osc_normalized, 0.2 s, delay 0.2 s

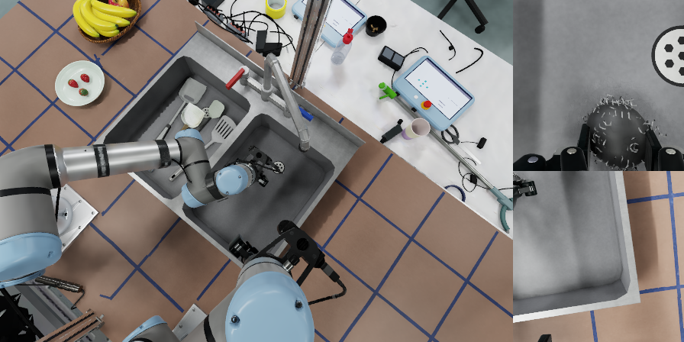R 423 -297 429, -1 0 -100, -11 -99 0, 88. L 622 -115 36, 34 0 -94, 2 -100 0, 38. Camera 492 -229 976, 13 12 -98, 64 -77 -1

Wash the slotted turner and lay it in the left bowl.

[0.000, 0.000, 0.000, 0.000, 0.000, 0.000, -0.99, -0.001, 0.002, -0.005, 0.000, 0.000, 0.000, 1.00]
